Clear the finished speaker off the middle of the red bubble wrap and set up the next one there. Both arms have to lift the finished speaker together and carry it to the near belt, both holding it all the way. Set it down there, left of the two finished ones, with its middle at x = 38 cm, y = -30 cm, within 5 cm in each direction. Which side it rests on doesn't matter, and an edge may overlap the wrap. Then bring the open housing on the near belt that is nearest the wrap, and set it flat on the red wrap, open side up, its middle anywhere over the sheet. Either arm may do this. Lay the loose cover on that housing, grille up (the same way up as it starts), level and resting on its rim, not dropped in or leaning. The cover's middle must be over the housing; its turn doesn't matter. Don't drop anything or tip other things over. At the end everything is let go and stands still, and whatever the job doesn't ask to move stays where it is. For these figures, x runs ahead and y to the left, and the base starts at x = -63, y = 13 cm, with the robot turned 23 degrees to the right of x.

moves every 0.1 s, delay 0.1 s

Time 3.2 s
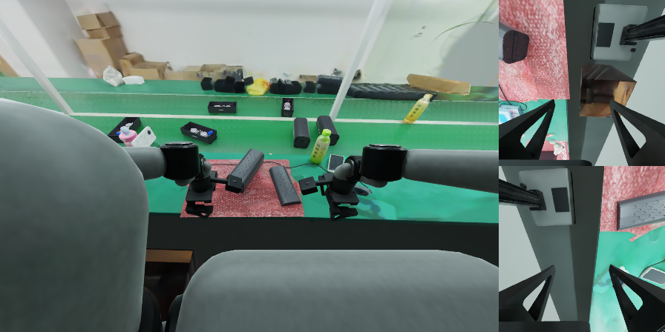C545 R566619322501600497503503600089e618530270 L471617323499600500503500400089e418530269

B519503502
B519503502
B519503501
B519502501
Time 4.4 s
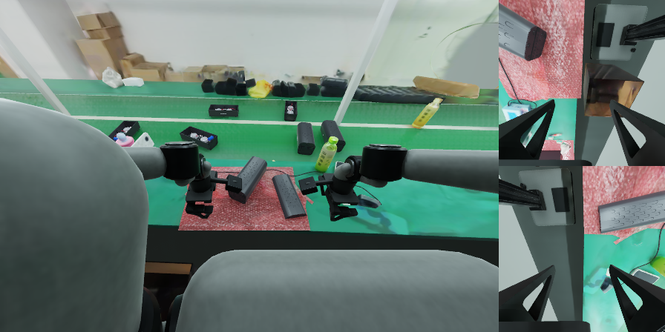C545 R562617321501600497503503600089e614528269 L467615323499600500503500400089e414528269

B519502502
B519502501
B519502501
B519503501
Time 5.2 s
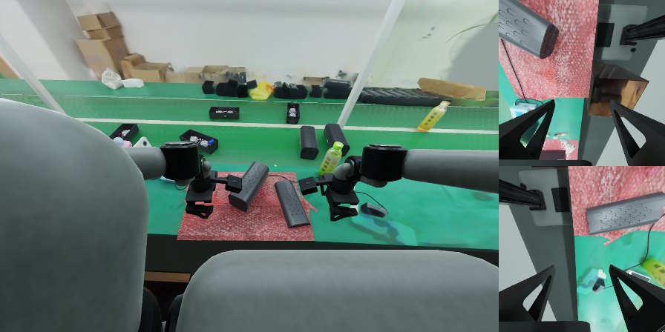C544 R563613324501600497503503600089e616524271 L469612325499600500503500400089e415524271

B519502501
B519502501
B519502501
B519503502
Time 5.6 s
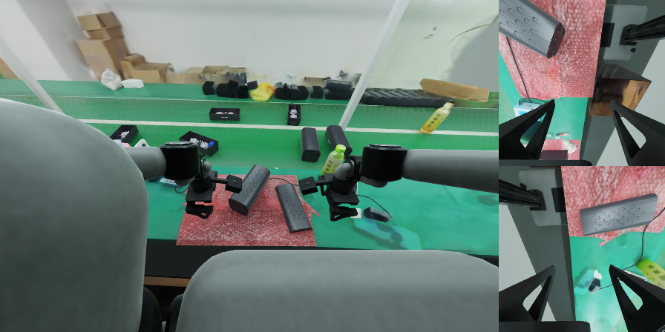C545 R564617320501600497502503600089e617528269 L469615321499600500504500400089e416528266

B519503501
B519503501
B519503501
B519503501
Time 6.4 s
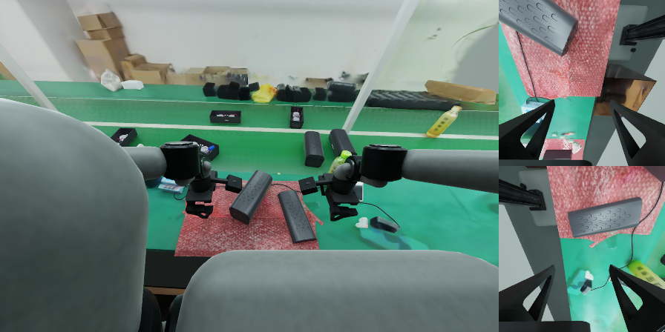C545 R563617322501600497501503600089e616529271 L468616321499600500505500400089e416528267

B519503501
B519503501
B519503502
B519503502
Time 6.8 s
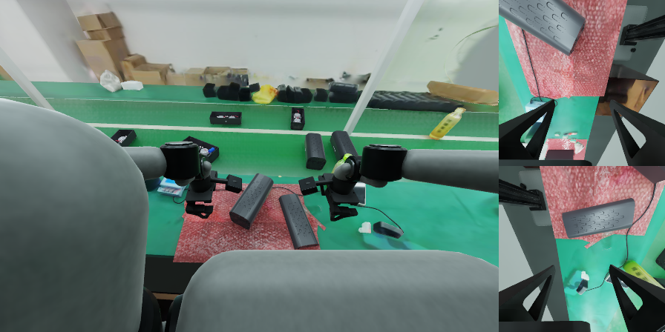C545 R561612323501600497502503600089e614523271 L466610323499600500504500400089e414523269

B519502501
B519502501
B519502501
B519503501
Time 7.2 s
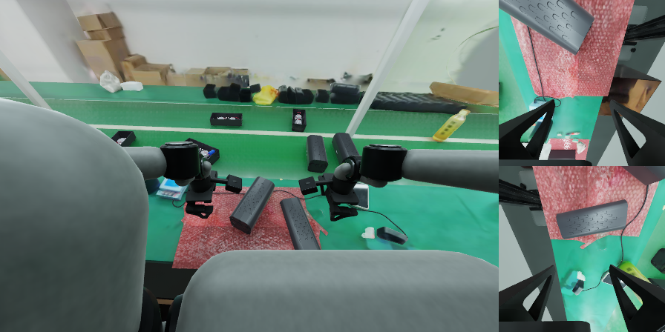C545 R561614321501600497504503600089e614525269 L466612323499600500503500400089e413525269

B514503501
B509502501
hold
hold
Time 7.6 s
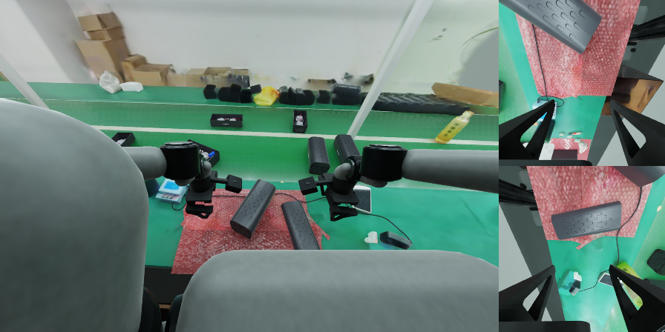C545 R561615318501600497503503600089e614526266 L466613320499600500503500400089e413526266

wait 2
R496502501500501502500 L502502503501502498500
R492503502501502503500 L504503505503503497500
R484506505502505506500 L508508510505506493487
R478509506502507508500 L511510516507509491487
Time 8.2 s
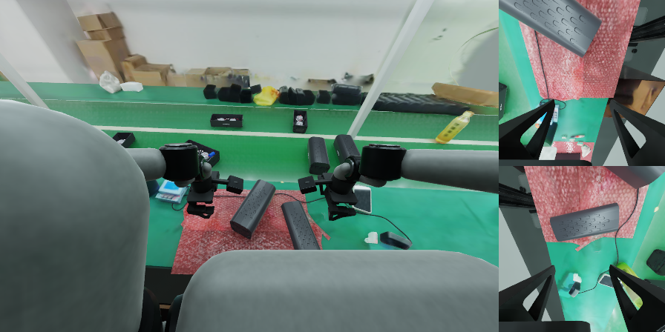C545 R559616320497600499507502600089e614528267 L469614322504600504497504400083e413526265

R473512506502507510500e496515512 L511512517508510490483e500498499
R471513505502508511500e496515511 L511513516508510490490e501498500
R473511509503508510500 L512510518508510489485
R472510509504508510500 L515510519509511489491
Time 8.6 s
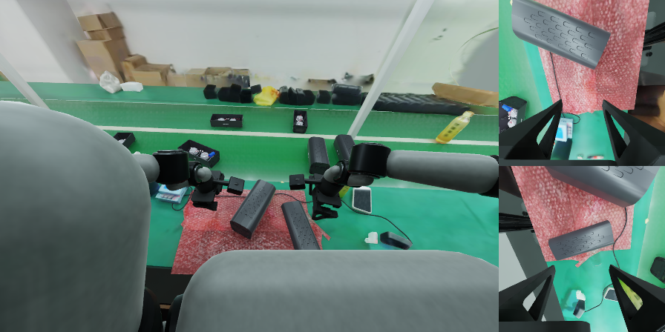C545 R549619322485599503517499599089e613534271 L473619328518597513485515402063e412527265

R473513505502508510500 L514513517509511489485
R472514504502508511500 L514513517508511489490
R472513507502508511500e494521507 L514512518508511489484
R472513506502508511500e493519507 L515512518509511489490
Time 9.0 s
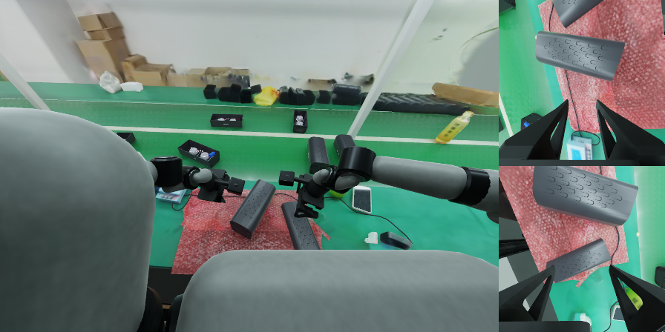C545 R537625326469595511530498595089e611546273 L480623336539590521472533410039e412533267

R472510508503508510495 L515513516509511489485
R472510508503508511495 L516512516508511489490
R482508503501505507500 L510508510504506494495
R486508502501504505500 L509507509504505495490
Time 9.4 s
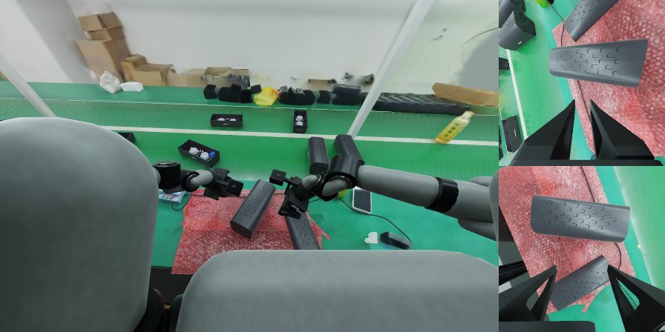C545 R527628328459590518539500592084e609554275 L485627342553581523466546418023e413541270

R485507506502505506500 L510506510505507493490
R483508505501505506500e494511503 L508507511505506493495
R488506502500503504500e495506504 L506507505503504496500
R492504503 L507507503502503497500
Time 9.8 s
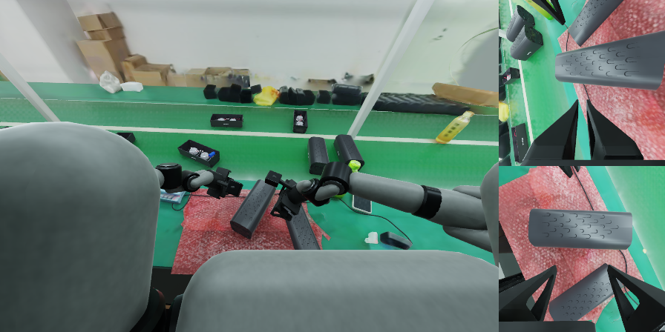C545 R523631330455587522544501590084e607559275 L488629345561576524464553423013e415546272

R494504504 L506506502502502498500
R496504503 L505507501
R496504502501501501500 L505506501501501499500
R497504502 L504505501501502498500
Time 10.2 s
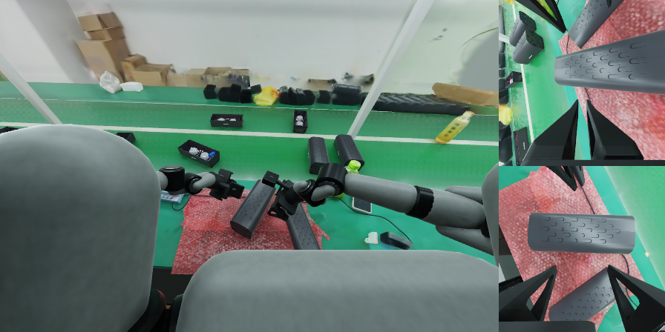C545 R520632331454586522545501589084e606561276 L490631346563574523463555425013e416549273

R497505501 L503505501
R497504502 L503505502
R497504502 L504505501501501499500
R498502502 L503503502
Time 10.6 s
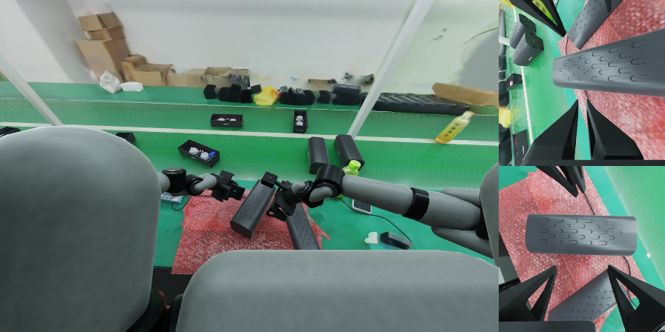C545 R520633332454586523545501589084e605562276 L491633346564573523463556426013e416551274

R499501501
hold
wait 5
R498513499500501501500 L498511499500501500500
R496525499500502501500 L495523498500502500500
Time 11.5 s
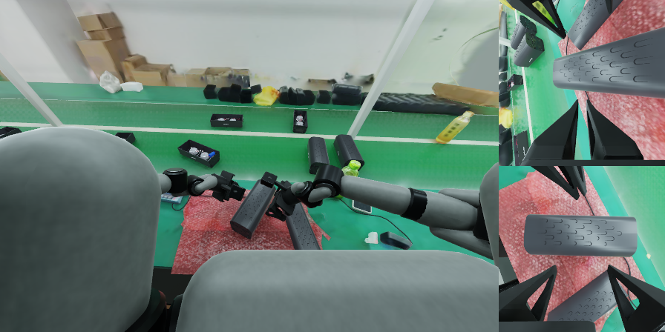C545 R519635333453585524546500589084e604564276 L491634347565572523462557427013e417553275

R496531496 L497530496
R495525496499501500500 L501526495
R496519498 L504518497
R496512498 L502511500501501499500
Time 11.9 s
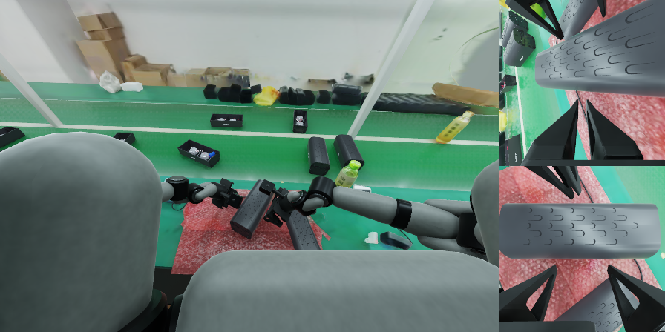C545 R518645332454585525548500588084e602569276 L490644345565573522461557427013e419558275

R494509499 L504507499
R492507501 L507505497
R493505501 L507504496
R493502501 L506502497
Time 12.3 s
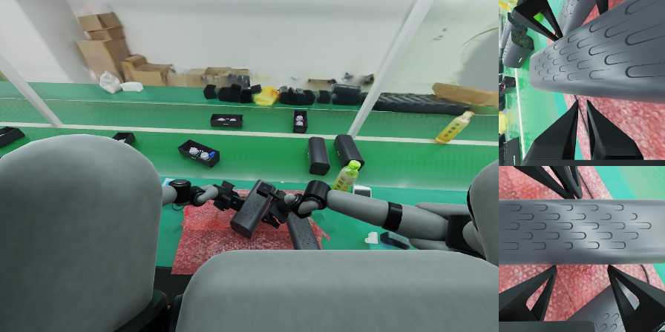C545 R516648333454585525548500588084e600572276 L491647345566572522461558428013e420561276

R494501501 L506501497
R493500501 L508500496
R493499502 L508500495
R493499502 L509500494
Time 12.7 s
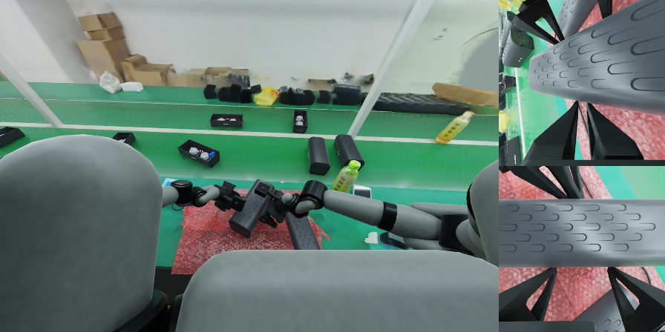C545 R515649334455586525548500588084e598573277 L492647345565572524462558428013e421561276

R492498502 L510500492
R492497502 L510500492
R493496502 L510500492
R493496501 L510499492
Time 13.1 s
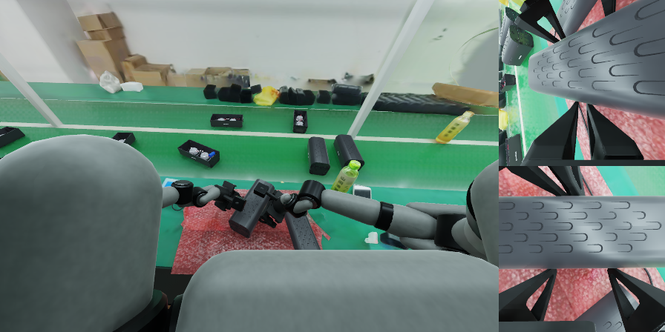C545 R515650334456586525548500588084e597573278 L492647346564573525462558428013e420561275

R493496500 L510499492
R493497500 L510499492
R493497501 L510499492
R493496501 L510499493
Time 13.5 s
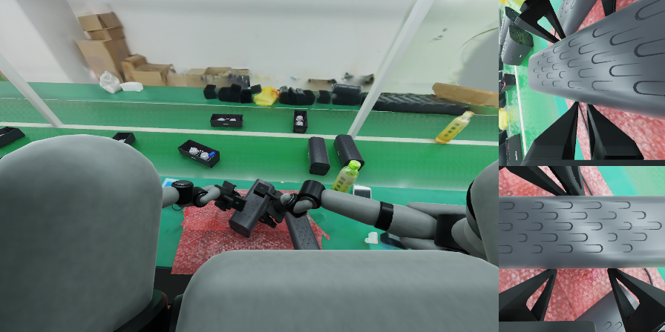C545 R515650334456586524548500588084e597573278 L492647346564573525462558428013e420561275

R493496501 L509500492
R493496501 L509500493
R493496501 L509500493
R493496501 L509500492
R493496501 L509500493
R493496501 L509500492
R493496501 L509500492
R493496501 L510500492498502499500
R493496501 L509500492
R493496501 L509499493
R493494501 L509498493499502498500
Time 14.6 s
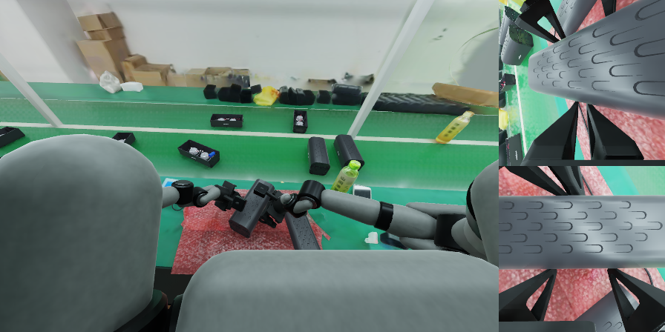C545 R515650334456586524548500588084e597573278 L492647346564573525462558428013e420561275

R492492501 L510496493499502498500
R493484501 L510487493499502498500
R493476501 L508480493
R493461504502499503500 L508468497
R494452508503500503500 L510459500
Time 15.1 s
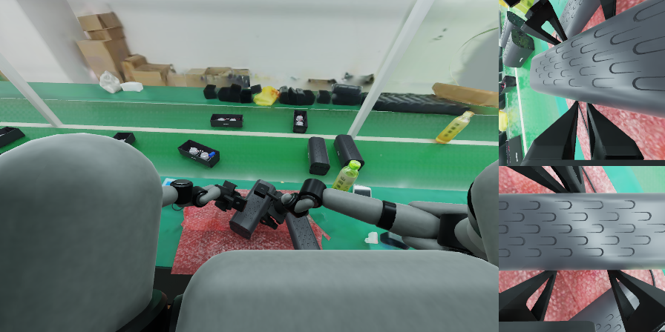C545 R515647331457588522548502588084e599572277 L493643343564573523461557428013e419558275

R508459510503499503500 L523465501
R520470509503499503500 L535478500
R524480505 L540487496
R526485506 L542490497
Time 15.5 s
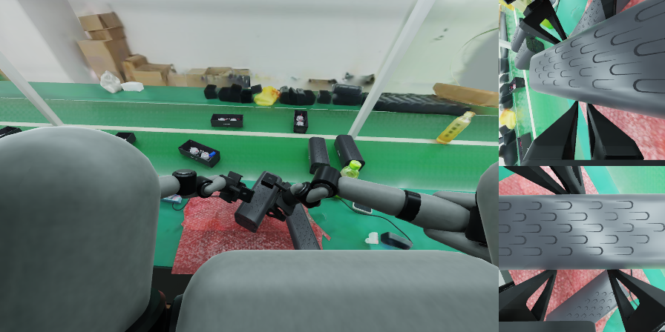C545 R522637333457587523549501587084e605564276 L500633345564573525461558428013e418553275

R527486508503499503500 L543493499
R531488508503499502500 L546494499
R517490506502498502500 L533495498
R516490506502498502500 L532495498
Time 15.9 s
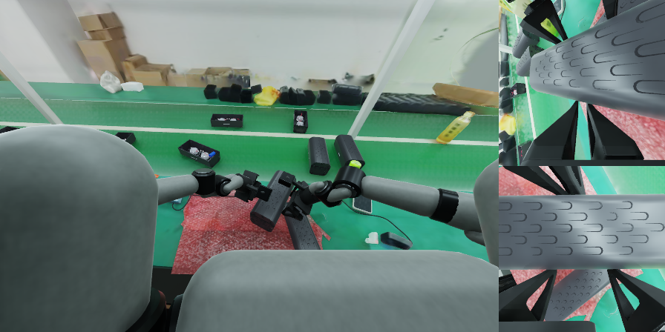C545 R536636333456587523549502587084e612555271 L513632345564573524462558428013e423558280

R521489507502498503500 L537496499
R531490507 L547495498
R517491506 L533495497
R516490506503499501500 L532496498
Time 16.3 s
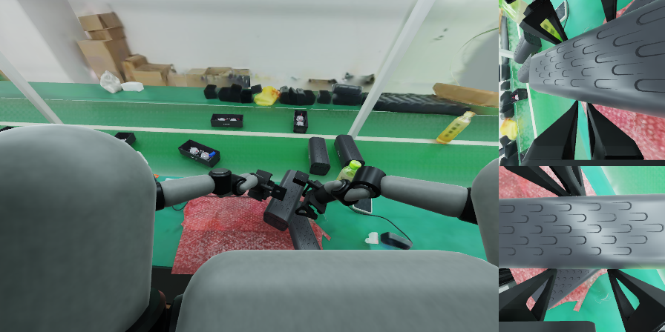C545 R548635334456587522549502587084e615548267 L525631346564573524462558428013e428563283

R517490507503498502500 L533498498
R522492506 L538496497
R512492505 L528495496
R506491505502499503500 L522497497
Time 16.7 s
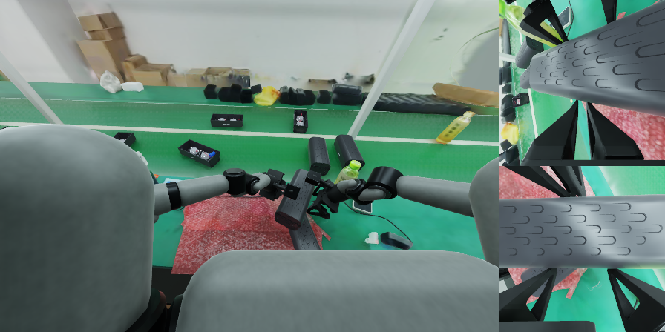C545 R558635334457587523549501587084e617542263 L536631346564572525462558428013e434567287

R505492506502499503500 L521498497
R506492505502499502500 L522497497
R503492505502498502500 L518497496
R500492505501498503500 L516497496499500499500
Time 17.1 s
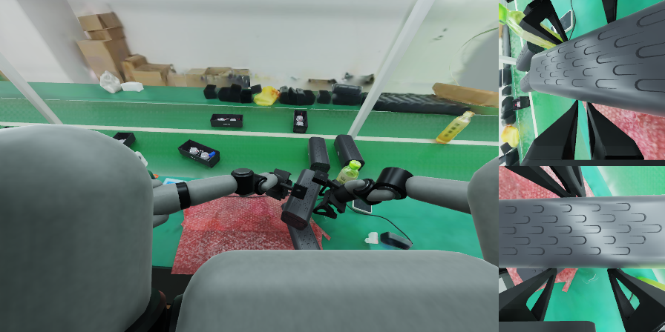C545 R563635335457587523549501587084e618540262 L540631347564572524462558428013e437568288

R496492506502498503500 L512498496
R495491505502499502500 L511497497
R495491505502499502500 L511497497
R496491505502499503500 L513497497
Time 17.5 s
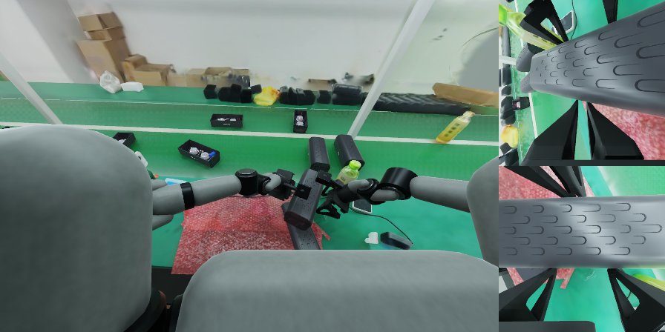C545 R565635335457587523549501587084e618539261 L542631347564573525462558428013e439569289

R497491506502498503500 L512497497
R496492505501498503500 L512498497
R494492505502499502500 L510498497
R492492505502499502500 L508498497
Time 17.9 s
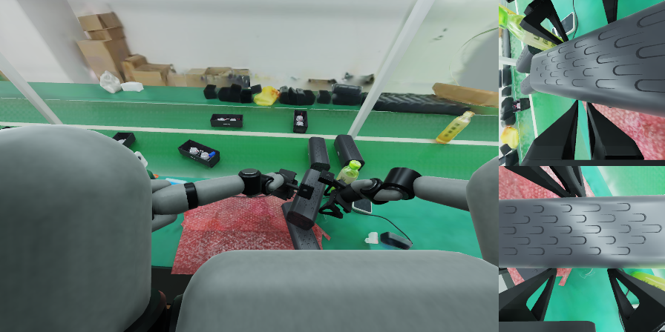C545 R567635335456587523549501587084e618538261 L545631347564573525463558428013e440570289

R490491505502498503500 L506498497
R490491505502498503500 L506497496
R490491506502498503500 L506497497
R490492505502499503500 L506497497
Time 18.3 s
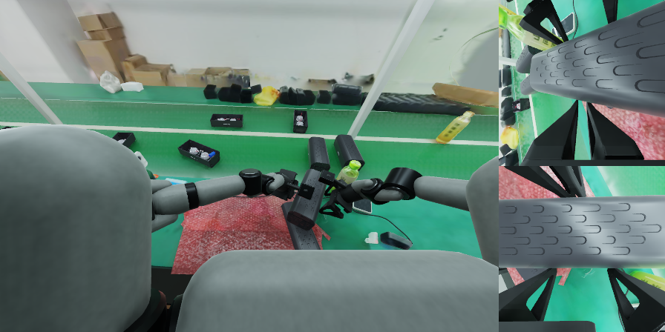C545 R568635335456587523548501587084e618538261 L545631347564573525463558428013e441570289

R491492505502499502500 L506497496
R491492505502499502500 L506497497
R491493504502499502500 L506497497
R491493504502499502500 L506497497
R491493504502499502500 L506497497
R491493504502499502500 L506497496
R491493505501499502500 L506498497
R491493504501499502500 L506498497
R491493504502499502500 L506497496
R491493504502499503500 L505497496
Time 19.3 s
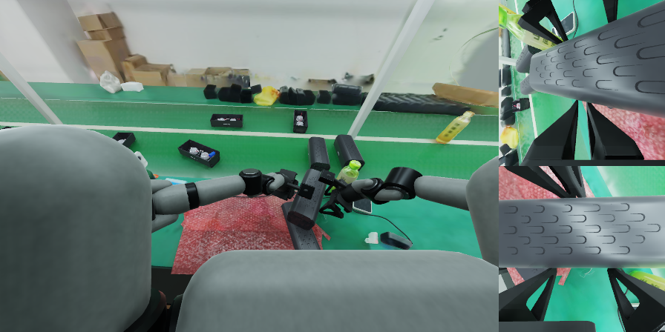C545 R568635335457587523549501587084e618538261 L545631347564573525463558427013e441570290

R491493504501499503500 L505497496
R491493504501499502500 L506497496
R491493505502499502500 L506497496
R491493505502499502500 L505497496 B506500505
R491494504501498502500 L505497496 B511499510
R490493504501498502500 L506497496 B515499514
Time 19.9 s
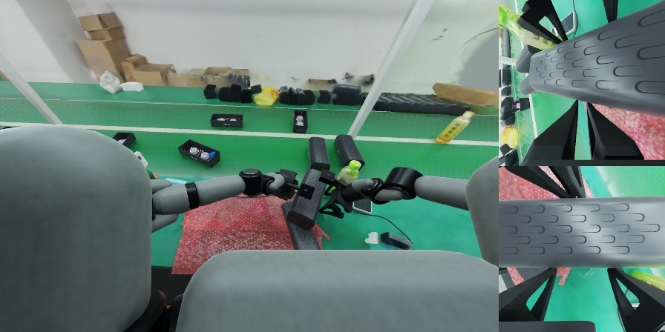C545 R567634336456587523548501588084e618538263 L544631348564573525463558427013e440570290

R491493504502499502500 L506497496 B518498516
R491494504502499502500 L505497496 B519498517
R491494504501498502500 L505497496 B519497517
R491494504501498502500 L506497496 B519497517
